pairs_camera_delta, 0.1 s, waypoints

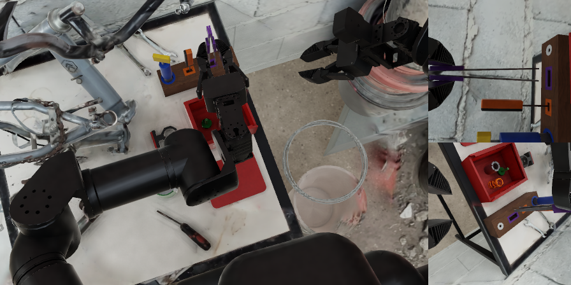R 203 -167 934, -64 8 77, 16 -96 23, 32. L -5 -198 889, -21 -85 48, -97 24 0, 20. Camera 1041, 0 -23 -97

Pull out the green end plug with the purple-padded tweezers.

R: position x=+0 y=+0 z=+0 rotation rx=+0.0 ry=+0.1 rz=-0.8 grip=-1 | L: position x=+6 y=-11 z=+9 rotation rx=-1.7 ry=-1.8 rz=-3.4 grip=-2
